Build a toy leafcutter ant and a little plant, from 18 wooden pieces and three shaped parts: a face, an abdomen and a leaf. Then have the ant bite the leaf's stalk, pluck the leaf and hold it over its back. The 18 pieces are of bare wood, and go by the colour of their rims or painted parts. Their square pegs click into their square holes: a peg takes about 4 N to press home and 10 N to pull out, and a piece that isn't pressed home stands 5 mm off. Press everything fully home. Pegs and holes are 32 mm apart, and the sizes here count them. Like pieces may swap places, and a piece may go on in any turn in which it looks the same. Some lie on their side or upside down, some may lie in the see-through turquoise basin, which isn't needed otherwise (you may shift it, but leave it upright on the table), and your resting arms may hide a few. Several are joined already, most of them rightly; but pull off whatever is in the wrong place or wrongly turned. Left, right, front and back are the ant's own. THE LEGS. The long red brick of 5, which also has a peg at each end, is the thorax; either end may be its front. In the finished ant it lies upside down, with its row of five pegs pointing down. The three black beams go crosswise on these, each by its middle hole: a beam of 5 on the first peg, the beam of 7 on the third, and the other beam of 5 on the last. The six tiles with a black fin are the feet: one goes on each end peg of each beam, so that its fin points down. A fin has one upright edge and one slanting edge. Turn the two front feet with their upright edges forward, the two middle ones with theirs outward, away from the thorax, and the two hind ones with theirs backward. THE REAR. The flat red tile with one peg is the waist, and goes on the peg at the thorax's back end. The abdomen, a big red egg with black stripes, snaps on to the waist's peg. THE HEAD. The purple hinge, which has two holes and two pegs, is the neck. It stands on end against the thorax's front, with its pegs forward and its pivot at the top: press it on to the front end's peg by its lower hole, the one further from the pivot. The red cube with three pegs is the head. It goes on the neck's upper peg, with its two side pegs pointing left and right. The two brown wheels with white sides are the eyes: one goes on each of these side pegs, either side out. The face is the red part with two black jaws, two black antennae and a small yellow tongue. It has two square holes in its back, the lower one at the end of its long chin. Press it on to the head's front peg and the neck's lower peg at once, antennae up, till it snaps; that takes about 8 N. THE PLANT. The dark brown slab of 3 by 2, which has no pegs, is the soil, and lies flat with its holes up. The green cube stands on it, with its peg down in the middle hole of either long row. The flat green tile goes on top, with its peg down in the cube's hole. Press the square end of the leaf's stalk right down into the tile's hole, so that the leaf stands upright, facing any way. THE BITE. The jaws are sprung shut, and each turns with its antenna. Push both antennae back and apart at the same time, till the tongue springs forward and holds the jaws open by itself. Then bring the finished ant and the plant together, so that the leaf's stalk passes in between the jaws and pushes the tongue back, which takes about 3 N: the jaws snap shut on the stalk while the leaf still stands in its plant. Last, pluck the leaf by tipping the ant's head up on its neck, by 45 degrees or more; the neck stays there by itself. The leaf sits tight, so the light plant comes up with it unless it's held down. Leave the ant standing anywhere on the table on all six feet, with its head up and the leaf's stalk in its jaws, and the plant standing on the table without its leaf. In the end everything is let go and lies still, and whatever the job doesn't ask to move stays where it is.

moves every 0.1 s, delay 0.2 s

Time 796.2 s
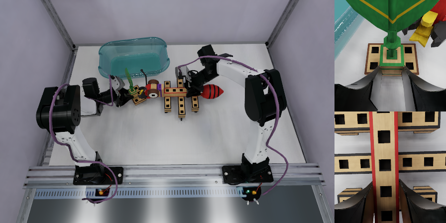C562 R524702383432573497497501600031 L459708387580527553554504416031

L504511485496504498490
L504511485496503498490
L504510485496503497490
L504511485495503497490
L504511486495503498490
L504511486495504498490
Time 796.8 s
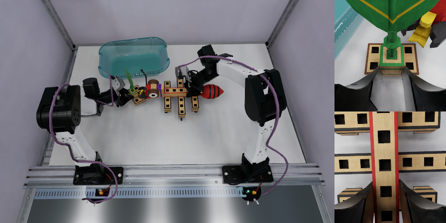C562 R524702383432573497497501600031 L459708387580527553554505416031

L504511485495504498490
L504511486495503498490
L504511485494503497490
L504511485494503497490
L504511485495504498490
L504511485495504498490
L504511485495504498490
L504511485494503497490
L504511485494503497490
L504511486495503498490
L503510488495503498490
L503510488495503498490
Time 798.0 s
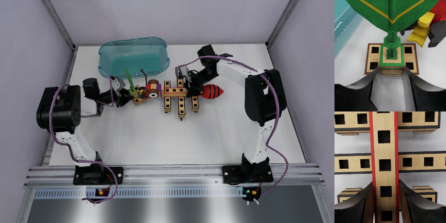C562 R524702383432573497497501600031 L459708386581526553553505416031

L503510488495503498490
L503510488495503498490
L503510488495503498490
L503510489495502498490
L502508490496502499490
L502508491496501499490
L501507491497501499490
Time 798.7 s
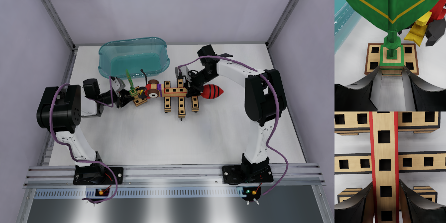C562 R524702383432573497497501600031 L460709386582526551552503415031

L501507492497501499490
L501507492497501499490
L501506493498501499490
L501506493
L503509490496500499490
L505511487494499498490
L505511487494498498490
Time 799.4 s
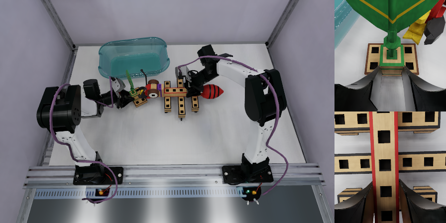C562 R524702383432573497497501600031 L460709385582527551552502415031

L507509490495498499490
L508508494496499499490
L509507495496499500490
L506507496497498500490
L505507497497497500490
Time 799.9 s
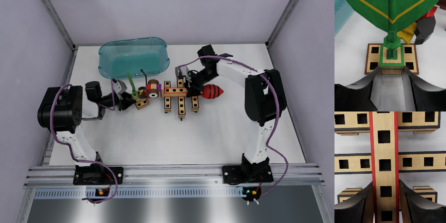C562 R524702383432573497497501600031 L463710382583527549551499414031

L505507498497497500490
L504507498497497500490
L502507498497498501490
L499507498497497501490
L498507498497497501490
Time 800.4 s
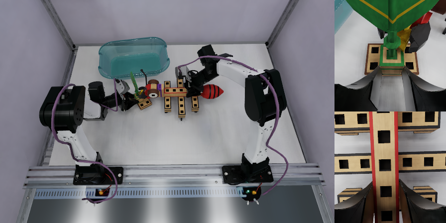C562 R524702383432573497497501600031 L466710382583526549551499414031

L498507498497497501490
L498507498497497501490
L498507498497497501490
L498507498497497501490
L498507498497498500490
L498507498497498500490
L498507498497498501490
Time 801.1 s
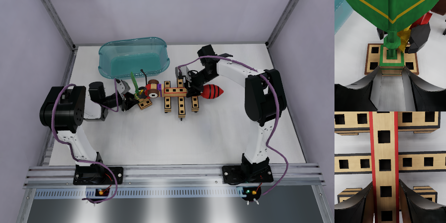C562 R524702383432573497497501600031 L466710382583526550552499414031

L498507498497499501490
L498507498497499501490
L498507498497499501490
L498507498497499501490
L498507498497499501490
L498507498497499501490
L498507498497499501490
L498507498497499501490
L498507498497499501490
L498506498497499500490
L499506497497499500490
L499506497497499500490
L503507495497500500490
L506508494496500500490
L508507494496501500490
L511507493496501500490
L513507492496502499490
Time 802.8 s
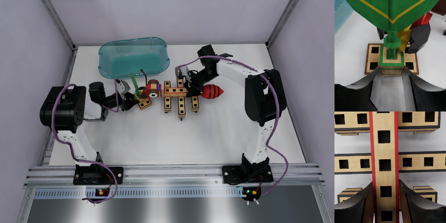C562 R524702383432573497497501600031 L466710382582526550552499415031

L514507491496503499490
L513507490496503499490
L514506489496504499490
L516506487496505498490
L514506487496505498490
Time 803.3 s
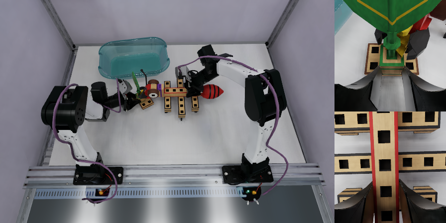C562 R524702383432573497497501600031 L468710382582526550553499415031

L513506487496505498490
L511506487496505499490
L511506487496505499490
L511506487496505499490
L511506487496505499490
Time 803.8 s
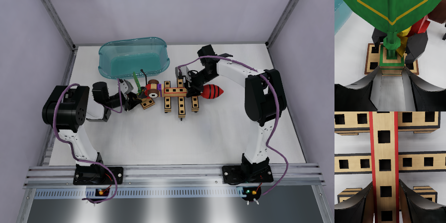C562 R524702383432573497497501600031 L469710382582526550552499415031

L511506488496505499490
L511506487496505499490
L511506487496505499490
L511506488496505499490
L506507490496502500490
L502509492496500501490
L502509492496500501490
L504509490496501501490
L506508489496502500490
L509508488496503500490
L511507486496504499490
L513507484496505499490
L515506483496506499490
L516506482495507498490
L515506482495507498490
L512506484495506498490
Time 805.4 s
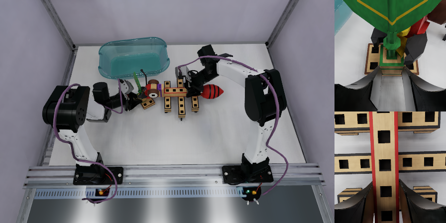C562 R524702383432573497497501600031 L470710382582526550552500415031

L512506484495506498490
L512506484495506498490
L512506484495506498490
L512506484495506498490
L512506484495506498490
L512506484495506498490
L512506484495506498490
L512506484495506498490
R500501499500500500521 L504504491498503500490
R500501499500500500521 L496503499500500501490
R504486500501500501518 L496503499
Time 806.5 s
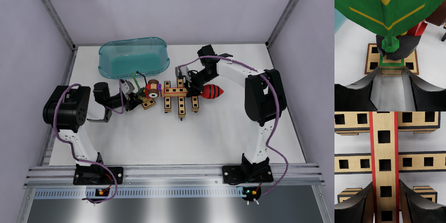C562 R524703383432574497497501600032 L470710382582526550552499415031

R507468501503499504500 L497503498
R512453502504499505500 L498503498
R512452502504499505500 L498503498
R514443500505499505500 L499503497
R515437497505498505500 L498503497
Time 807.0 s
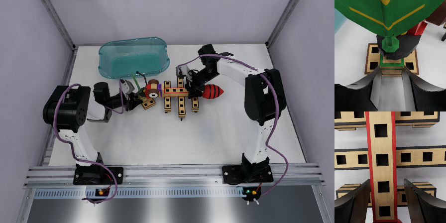C562 R527701385435576498498502600051 L470710382582526550552499415031

R515431495505497506500 L498503497
R512425496507497507513 L499503497
R508424496507497507513 L498503497
R503428493507496508510 L498503497
R499428491506496508500 L498503497
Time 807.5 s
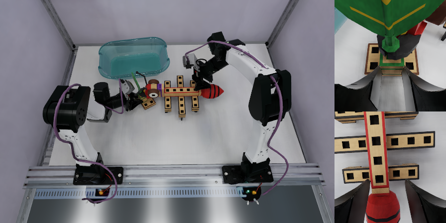C562 R533686388435576501500499600063 L470710382582526550552499415031

R498430489505496508500 L499503497
R497434488505497508500 L499503497
R495435488506497508500 L499503498
R494439485505498507500 L499503498
R493443485504498506500 L499503497
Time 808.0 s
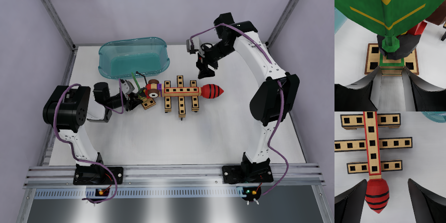C562 R534667390434574506499491600063 L470710382582526550552499415031

R486452491508502502500 L498503497
R481465496509506497500 L498503497
R473487502509512493500 L499503497
R468493511513515493500 L499503497
R467494520517519496500 L499503497
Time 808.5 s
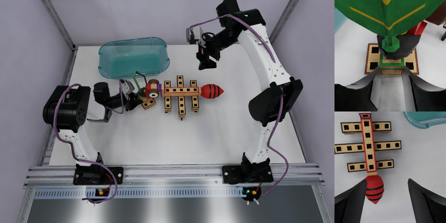C562 R530656390438577514502483599063 L470710382582526550552499415031

R469493524519522498500 L499503498
R468483525522524503500 L499503497
R466474524525525507500 L499503497
R465468520525524511500 L498503497
R465463517526524514500 L498503497
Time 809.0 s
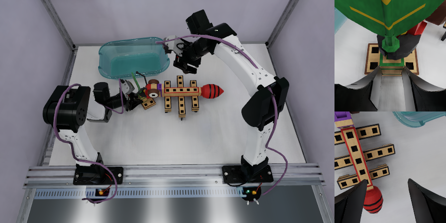C562 R517666395455582536518469593063 L470710382582526550552499415031

R466459513525524517500 L499503497
R467458510525523520500 L499503498
R468455505524523522500 L499503498
R470454502523522525500 L499503497
R472451499522521527500 L499503497
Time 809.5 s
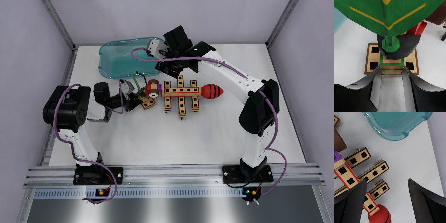C562 R504669397463570561540452578063 L470710382582526550552499415031

R474450496522520528500 L499503498
R476449493521520530500 L498503498
R478449489521519531500 L499503497
R481450486519518533500 L499503498
R484450484518518534500 L499503498
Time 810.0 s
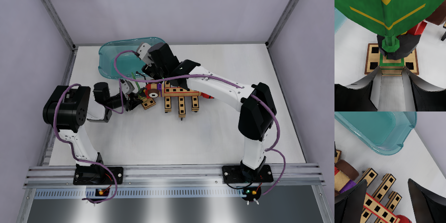C562 R493667394468551580563449558063 L470710382582526550552499415031

R486449483518517535500 L499503497
R488449481517517535500 L498503497
R491451478516516536500 L499503498
R494452477515515537500 L499503498
R497454475514515537500 L499503498
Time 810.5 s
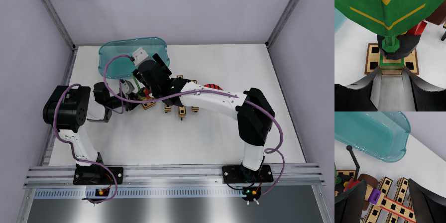C562 R486664386474532591583460538063 L470710382582526550552499415031

R499454474513514538500 L499503498
R501456473512514538500 L499503498
R504458472511513538500 L499503498
R507461471510513538500 L499503497
R509463470509512538500 L499503497
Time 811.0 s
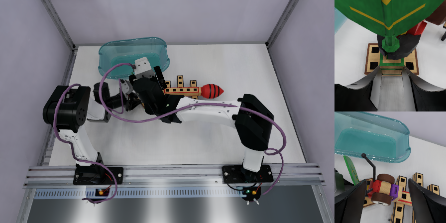C562 R483661375483514598597485519063 L470710382582526550552499415031

R508472470508511537500 L499503497
R508481470507511536500 L499503498
R506496476506509533500 L499503498
R505509481505508530500 L498503498
R503515486505506525500 L499503498
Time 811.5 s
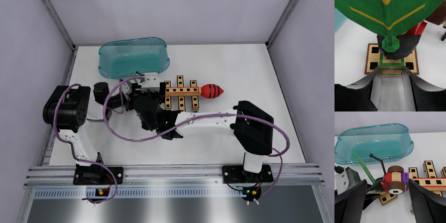C562 R484661365493505600599511507063 L470710382582526550552499415031

R500526492503504518500 L499503497
R498532494503501513500 L499503498
R498532496502500511500 L499503498
R500533497502499510500 L498503497
R500530497502498509500 L499503497
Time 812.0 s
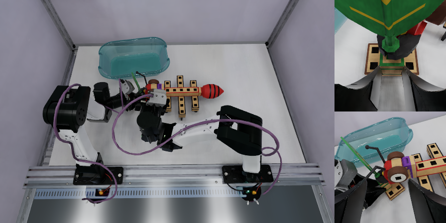C562 R485675363500502600597525500063 L470710382582526550552499415031

R501526497502497509500 L499503498
R500518497502497508500 L499503497
R500509503502497508500 L499503497
R499502507502497508500 L499503497
R499499510502497507500 L499503498
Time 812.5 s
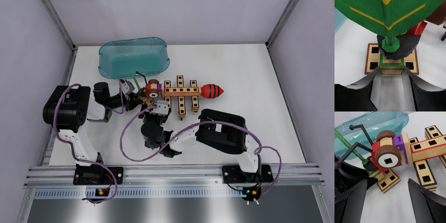C562 R486689362501501600596528499063 L470710382582526550552499415031

R499500510501496505500 L499503498
R500500511501496504500 L499503498
R499500511501496504500 L499503498
R497500509501495504500 L499503497
R497501508501495503500 L499503498
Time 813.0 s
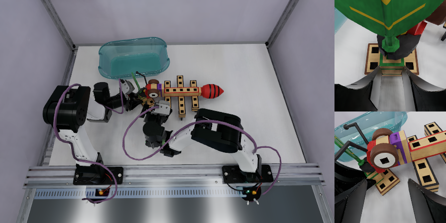C562 R487691365502501600595530498063 L470710382582526550552499415031

R496499508501495503500 L499503497
R496496506501495504500 L499503498
R495494504501495504500 L499503498
R495493502501495504500 L499503498
R495493502501495504500 L499503498
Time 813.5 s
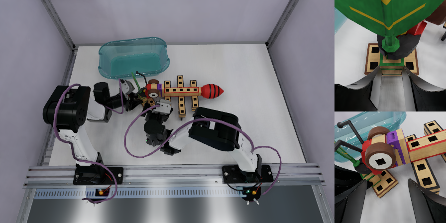C562 R488693367502501600595530498063 L470710382582526550552499415031

R495492502501495504500 L499503498
R495493502501495503500 L499503498
R495493502501495503500 L499503498
R496493502501495503500 L499503498
R496493501501495503500 L499503498
R496493501501495503500 L499503498
R496492502501496503500 L499503497
R496493502501496503500 L499503498
R496493502501496503500 L499503498
R496492502501496503500 L499503498
R496492502501496503500 L498503498
R496493502501496503500 L499503497
R496493502501496503500 L499503497
R496493502501496503500 L499503498
R496492502501496503500 L499503498
R496492502501496503500 L498503497
R497493501501496503500 L499503498
R497493501501496503500 L499503498
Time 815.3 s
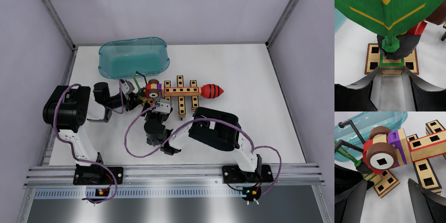C562 R487693367501501600595530499063 L470710382582526550552499415031

R498493501501496503500 L499503498
R498493501501497503500 L499503498
R499493501501497503500 L499503497
R498493501501497503500 L499503498
R499493501501497502500 L498503498
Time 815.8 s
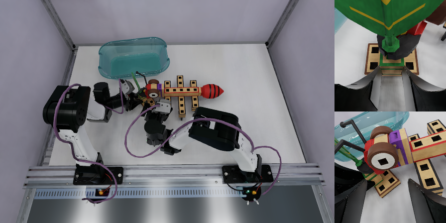C562 R487693367500501600595531500063 L470710382582526550552499415031

R498493509501497502500 L499503498
R498493516501497502500 L499503498
R498493520501497503500 L499503497
R496493518501497503500 L498503498
R492492514501496503500 L499503498
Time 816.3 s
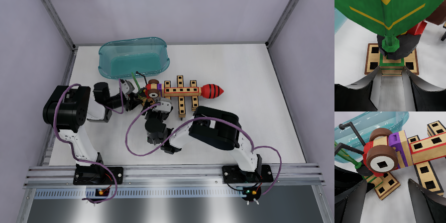C562 R488693371501501600595531499063 L470710382582526550552499415031

R489490511501495503500 L499503498
R489489511501495503500 L499503498
R491490512501496503500 L498503498
R492491511501496502500 L499503498
R493491511501497502500 L499503497
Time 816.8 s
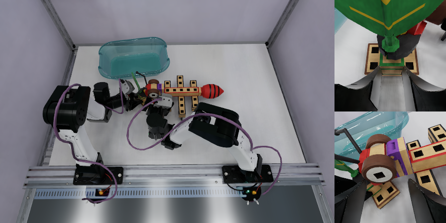C562 R488693374499501600595532500063 L470710382582526550552499415031

R494491511501497502500 L499503498
R494492509501498502500 L499503498
R495492507 L499503498
R495492505 L499503498
R495492504 L499503497
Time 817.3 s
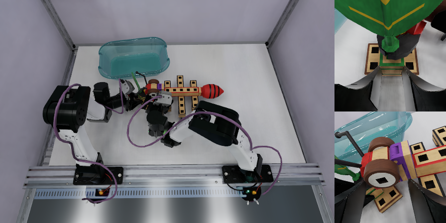C562 R487693377498501600595532501063 L470710382582526550552499415031

R495492504 L499503497
R495492504 L499503498
R495492504 L499503498
R495492504 L499503498
R496492503 L498503498
R496494502 L499503497
R497496500 L499503497
R497496500 L499503498
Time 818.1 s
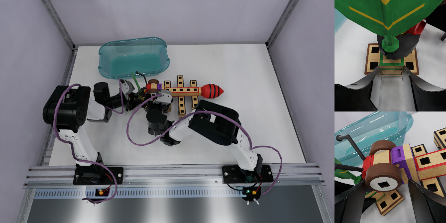C562 R487692378498500600594533502063 L470710382582526550552499415031

R498495500 L499503498
R498495500 L499503497
R498496500 L499503497
R498495500 L498503498
R498495500 L498503498
R498495500 L499503498
R498495500 L499503497
R498495500 L499503498
R498495500 L499503498
R499496500 L499503497
R499496500 L499503497
R500496500 L499503498
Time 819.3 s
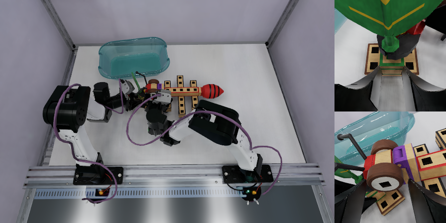C562 R486692378497500600594533503063 L470710382582526550552499415031

R500496500 L499503498
R500495500 L499503498
R501493500 L499503497
R501493500 L499503497
R501493500 L499503497
R501493500 L499503498
R501493500 L499503498
R501493500 L499503498
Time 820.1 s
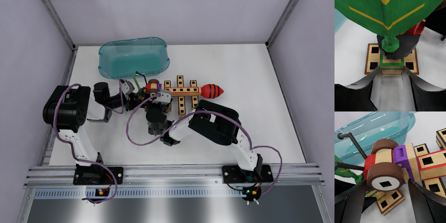C562 R486692378497501600595532503063 L470710382582526550552499415031

R501492500 L499503498
R501493500 L499503498
R501493500 L499503498
R500493500 L498503498
R500493500 L499503498
R500493500 L499503498
R500493500 L499503498
R500493500 L499503497
R500493500 L499503498
R500493500 L499503498
R501495500 L499503498
R501498500 L499503497
L499503497
L498503498
L499503498
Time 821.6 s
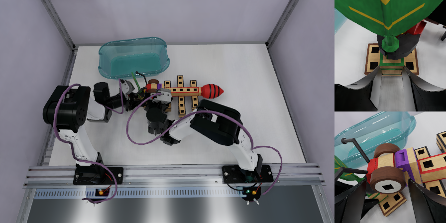C562 R486690378497500600594534503063 L470710382582526550552499415031

L499503498
L499503497
L499503498
L499503497
L499503498
R500501500500500500474 L497510494496500501490
R500500500500500500474 L496517491493499502490
R499494500501500505481 L494524487489498502490
R496487500502499511487 L493530484486497503490
R495477501504499518487 L492528484487498503490
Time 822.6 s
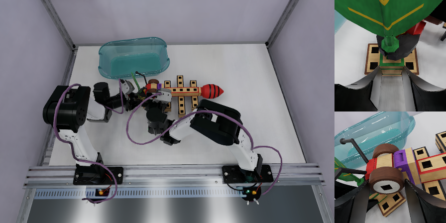C562 R486690378497500600594534502051 L470710382582526550552499415031

R494467502506499525487 L491528484487498503490
R494467501506499527490 L491528484487498503490
R494467501506499528490 L490528484487498503490
R494466501506498530490 L490528484487498503490
R495466500506498532490 L490528484487498503490
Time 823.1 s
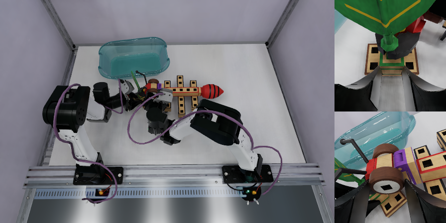C562 R486690378498500600592540502051 L470710382582526550552499415031

R495465500506498533490 L491528484487498503490
R496466499506498532490 L492528484487498503490
R496475498504497528490 L492528484487498503490
R497484497503497525490 L492528484487498503490
R499490497502497523490 L492528484487498503490
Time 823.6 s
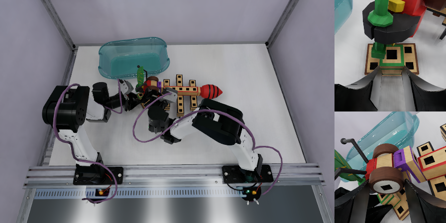C562 R486686379499498600580560502051 L469710382583526550552499415031

R500495497501497522490 L492528484487498503490
R502499497500498521490 L493523487490498502490
R504503497499499521490 L494519489492499502490
R506500498499500523490 L494515491494499501490
R507497499500501524490 L495511493496500501490
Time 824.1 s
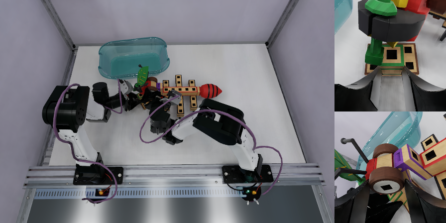C562 R485687378496500600567574503051 L469710382583526550552499415031

R506496500500501520490 L495511494496500501490
R507497500500501518490 L495508495497500501490
R507497500500501518490 L496506497499500501490
R507497500500501518490 L496503498500500501490
R507498500500501515490 L496503499
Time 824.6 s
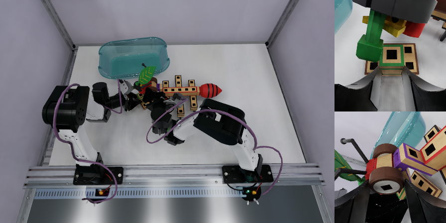C562 R486686378496500600550587502051 L469710382583526550552499415031

R508497500500501518490 L496503498
R508497500500501521490 L496504498
R509497500500501523490 L497504498
R509497500500501523490 L496504498
R508498500501502517490 L496504498
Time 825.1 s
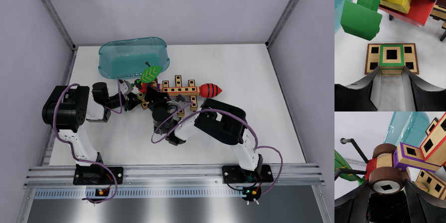C562 R486685378496500600532595501051 L469710382583526550552499415031

R507499500501502511490 L496503498
R506499500501502507490 L496504498
R506499500501501506490 L497504498
R505500500501501505490 L496504498
R505500500501501504490 L496503498
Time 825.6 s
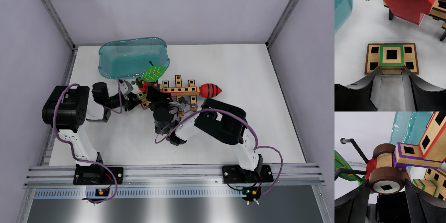C562 R487684378496500600521598501051 L469710382583526550552499415031

R506500500501501504490 L496503498
R506500500501501504490 L497503498
R506500500501502504490 L496503498
R506500500501502504490 L496504498
R506500500501502503490 L496504498
R505500500501501503490 L496503498
R505500500501501503490 L496503498
R505500500501501503490 L496504498
R505500500501501503490 L496503498
R506500500501502503490 L496503498
R505500500501501503490 L496504498
R505500500500501503490 L496503498
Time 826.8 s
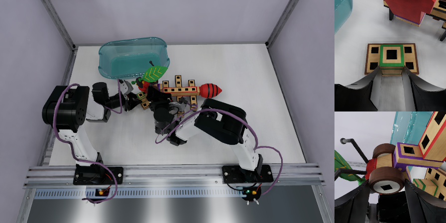C562 R487684378496500600521598501051 L469710382583526550552499415031

R505500500500501503490 L496504498
R504500501500501503490 L496504498
R504500501 L496504498
R504500501 L497503498
R504500500 L496504498
